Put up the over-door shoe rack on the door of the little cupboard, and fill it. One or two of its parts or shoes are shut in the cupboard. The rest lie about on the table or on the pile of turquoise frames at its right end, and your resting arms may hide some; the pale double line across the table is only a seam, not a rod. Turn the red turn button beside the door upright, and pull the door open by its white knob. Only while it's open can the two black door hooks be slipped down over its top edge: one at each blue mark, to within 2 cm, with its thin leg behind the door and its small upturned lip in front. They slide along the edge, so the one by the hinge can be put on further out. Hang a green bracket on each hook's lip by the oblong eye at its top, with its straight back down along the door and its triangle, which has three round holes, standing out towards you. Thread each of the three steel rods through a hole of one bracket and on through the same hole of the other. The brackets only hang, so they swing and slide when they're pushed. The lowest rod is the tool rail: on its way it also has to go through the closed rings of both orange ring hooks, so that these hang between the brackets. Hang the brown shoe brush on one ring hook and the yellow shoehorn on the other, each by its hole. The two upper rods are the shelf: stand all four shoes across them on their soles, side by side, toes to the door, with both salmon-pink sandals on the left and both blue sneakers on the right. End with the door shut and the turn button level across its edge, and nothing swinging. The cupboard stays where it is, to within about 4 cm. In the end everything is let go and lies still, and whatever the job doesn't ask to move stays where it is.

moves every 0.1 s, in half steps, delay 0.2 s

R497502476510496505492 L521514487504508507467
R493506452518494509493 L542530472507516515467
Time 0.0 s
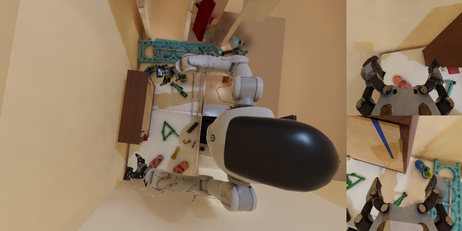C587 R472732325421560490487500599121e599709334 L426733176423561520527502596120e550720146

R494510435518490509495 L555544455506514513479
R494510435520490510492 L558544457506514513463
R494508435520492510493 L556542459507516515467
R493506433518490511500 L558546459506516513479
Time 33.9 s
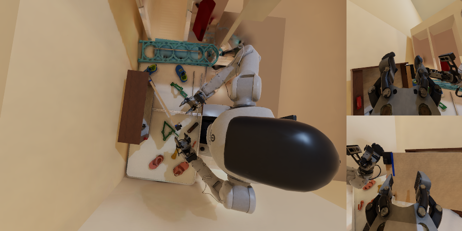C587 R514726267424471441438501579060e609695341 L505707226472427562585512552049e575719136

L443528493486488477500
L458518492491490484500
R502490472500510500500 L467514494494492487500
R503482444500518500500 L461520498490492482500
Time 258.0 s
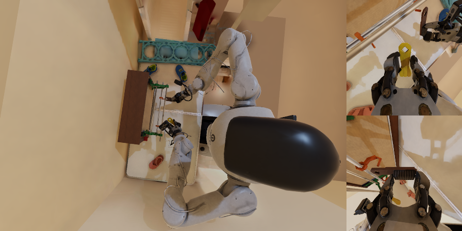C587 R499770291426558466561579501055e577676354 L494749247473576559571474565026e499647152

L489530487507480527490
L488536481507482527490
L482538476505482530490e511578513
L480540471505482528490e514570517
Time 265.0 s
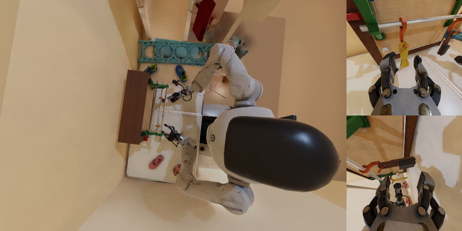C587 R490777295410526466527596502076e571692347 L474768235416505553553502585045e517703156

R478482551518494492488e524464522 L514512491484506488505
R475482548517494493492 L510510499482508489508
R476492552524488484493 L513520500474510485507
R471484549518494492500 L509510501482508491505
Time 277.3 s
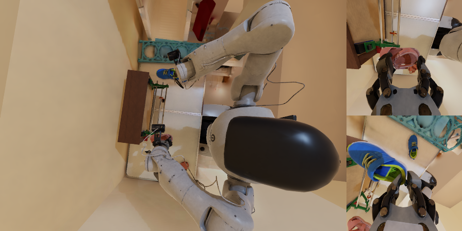C587 R509711324491595529594498535013e569595314 L482707225505595530600495499062e534592178

R492502456 L499506542509506508490
R487504439e472492444 L493512559512508513490e481512500
R483504426e468492431 L500516571515510514490e476516503
R489502457 L500510546511506507490
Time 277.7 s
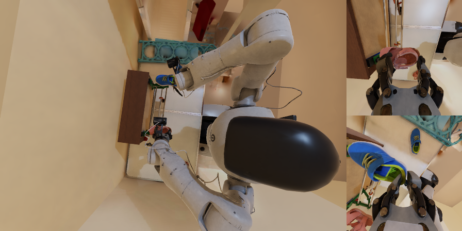C587 R508710313491595530594498534013e565592305 L481707236500593536600503492062e533593180

R483508466 L499512542511506507490
R477512459 L493514550512506511490
R475512455 L497516551511506509490
R480510464 L497514543509506508490
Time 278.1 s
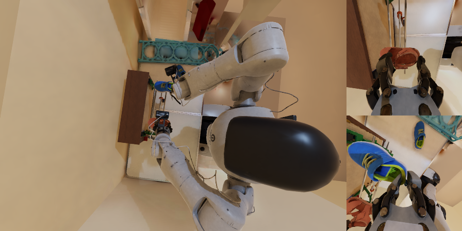C587 R505711303491595530594498535013e560591296 L480710247494589545599512488062e529596181

R490506480 L497508524506504505490
R486510494 L495512512e479514492
R481514500e479508486 L490518507e474518491
R481516500e477510486 L490518509
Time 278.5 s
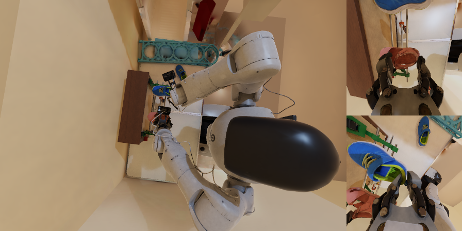C587 R502713298491595530594498535013e556593291 L479712254492587549597517485062e527599184

R485512500 L492516509
R486510502 L494514506
R486510502 L494514506503500501490
R487512500 L491514505e481514493
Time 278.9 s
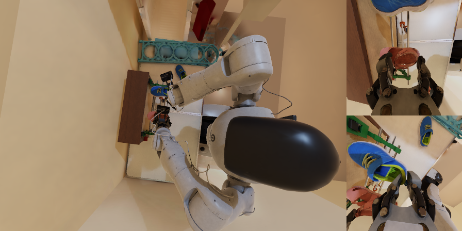C587 R499715298491595530594498535013e552594290 L478715256492587549597517486062e523601183

R487512500 L490514503e481516491
R492506501 L495506504
R496502499 L497500503
hold
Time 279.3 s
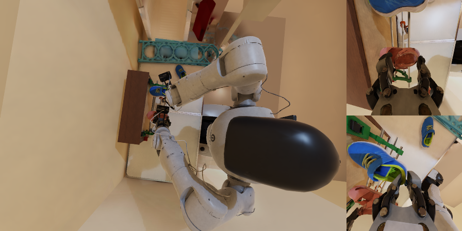C587 R497717298491595530594498535013e549595290 L477718256492586550597518486062e521604183

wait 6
R498508501 L498508501500502500490
R498512501 L496514499
R498514501 L496516499499502498490
R496510501 L497514499
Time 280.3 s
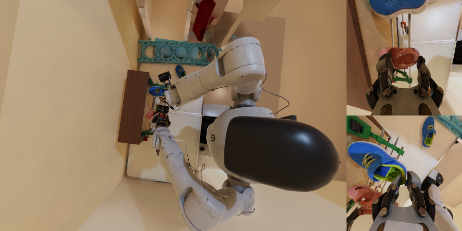C587 R496718298491595530593498536013e548596290 L476718257492586551597518485062e520604183

R496512501 L499514498
R499512503 L499516498e487512493
R501512502 L499514498e487512492
R501506502 L501506502
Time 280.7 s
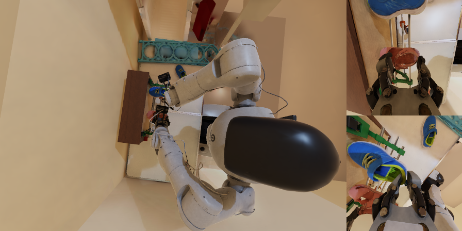C587 R495720298491595529593498536013e546597289 L476721257493586550597518484062e518606183

hold
hold
hold
hold
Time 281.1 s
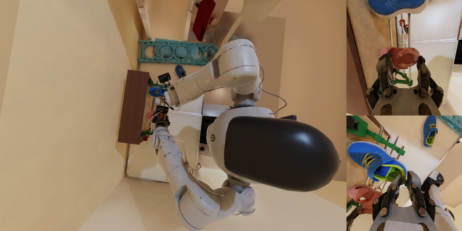C587 R496721298491595530593498536013e545598289 L476722257493586550597517484062e517608182

hold
R500500500500502500518 L500500500500502500518
R500500500499502498518 L500500500500502500518
R500500500499500498515 L500500500500500500514
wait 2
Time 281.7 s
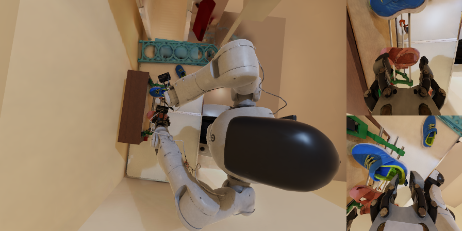C587 R495721298492595530594497535028e545598289 L476722257493586550597518484076e517608182

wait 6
R503468495 L501470491
R504436492 L503438484
R508420504499504504500 L504422472501508502500
R519422521497510503500 L506428458501516502500
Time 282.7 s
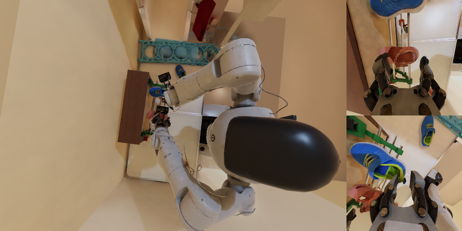C587 R497718298493595530594496535030e548596290 L476719256493586550597517484077e518606181

R530462541496514501505 L505466456501520502500
R531502553496516501505e523492512 L504502461499522503500
R541522558495518497500e510498512 L509522462497522499500
R526512542497512499500 L505516475499514498500
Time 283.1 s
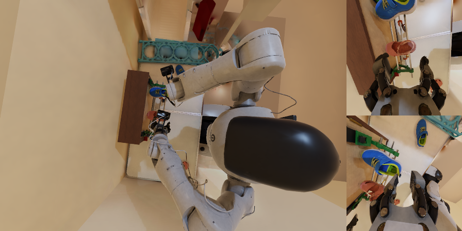C587 R501707303494596528596497528033e559591293 L478709249498586550594519471077e522600173

R524522536494514500500 L504516473499514498500
R527536540492518501500 L507518468498522501500
R538546549491522499500e489510533 L504522461498522501500
R524528530494514500500 L502514479500512500500
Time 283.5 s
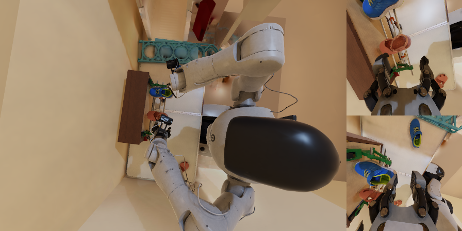C587 R506712312497597525598498518035e560592297 L480713243505587549589518458077e520601169

R523532526492516501500 L502516474500514500500
R524548530489522504500 L506520465498524501500
R531552532489522499500 L505522463497522499500
R530554528487524500500 L505522463498522501500
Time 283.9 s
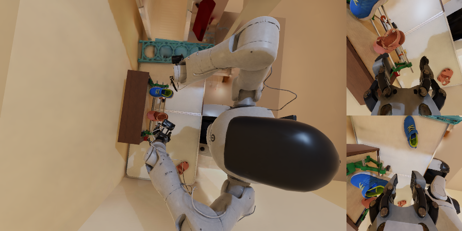C587 R511719319499598519600500506035e557594303 L481716237511588547581519445077e517604166

R526560528486526502500 L508526458498526501500
R524554524488522502500 L505522463500522500500
R522554522488522502505 L503522463500520500500
R520560525487526504505 L506526458498526501500
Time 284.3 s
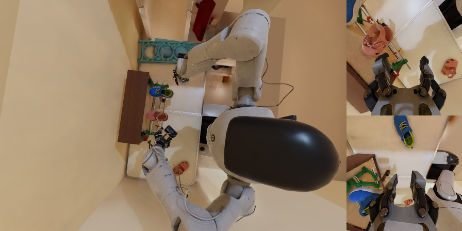C587 R517731325500600510599501489035e554600313 L483721229519589542569518430077e514607162

R519554521489524504500 L505524463498522501500
R521554521488522502500 L504522465498520501500
R519560521487524504500e504550566 L506524458498526501500
R519554521489522504500e510548560 L505522463498522501500
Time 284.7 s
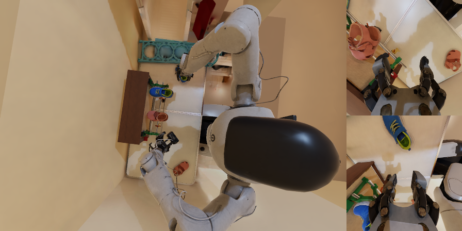C587 R521742329498600501596502473039e552607323 L485725222526589537556518419077e512610160

R519554519488524502500 L505522463498522501505
R518560524487526504500 L506526458499526503505
R519554521489522504500 L505524463498520501500
R519556521488522502500 L507522462498522501500
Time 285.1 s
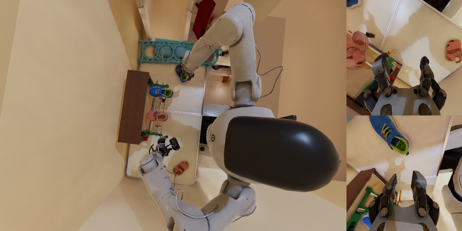C587 R524753333495600492590501457039e553617334 L487730214531590531539517410080e510612160

R518562524487524504500e530564554 L507526456498528501500
R520554523490522503500e535558550 L507524462496522501500
R510526512496512501500 L508526458496524501500
R499506504 L510530446498534501500e490518495
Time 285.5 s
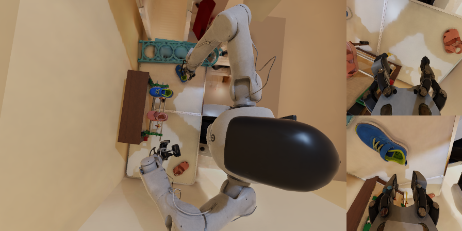C587 R528765337491598484582499443039e556627343 L489735207535591524522516404082e509615160

R494500502 L510536440496536499500e486522496
L511536442497534499500
Re515504508 L513536441497536499500
Re518506511 L512536439496536499500
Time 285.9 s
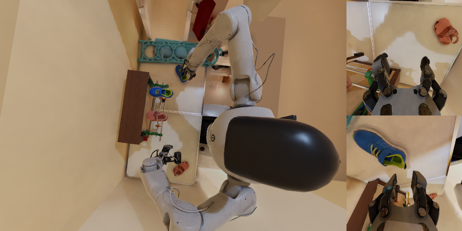C587 R529767337490598484581498441039e558630346 L492741196539591513498515401082e507618160

R494498502 L512536439496536499500
R494496502 L512538439497536499500
R495498504 L514538439497536497500
R497498503 L514538437496536495500
